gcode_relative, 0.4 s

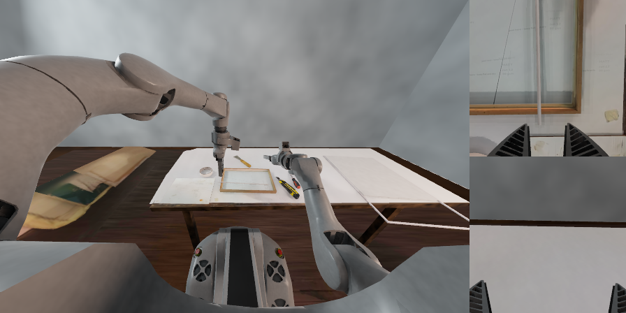R 512 -232 111, 90 0 -43, 0 -100 0, 119. L 349 101 104, 0 4 -100, -100 2 0, 35. Base. Camera -243 23 547, 87 0 -50, 1 -100 0

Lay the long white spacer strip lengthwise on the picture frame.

T2 G91 G1 X0.6 Y1.4 Z-0.1 A0.1 B-0.1 C0.0 S36.3
